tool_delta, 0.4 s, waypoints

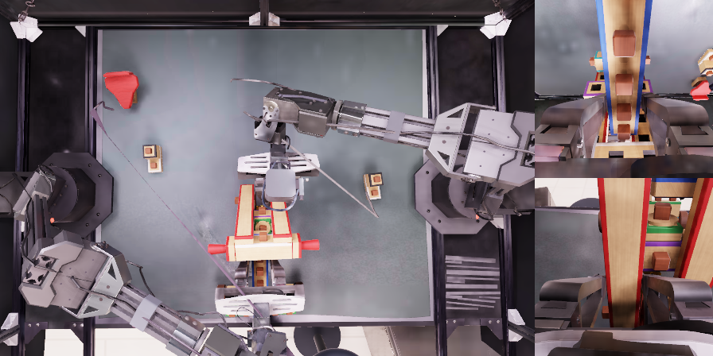R 27 686 -23, 3 62 -78, -100 -1 -4, 31. L -9 646 -113, -3 71 71, -100 -2 -2, 31. Camera 846, 1 100 4, 100 -1 0

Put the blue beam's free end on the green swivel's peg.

R492503501508501500469 L497498506501499500469
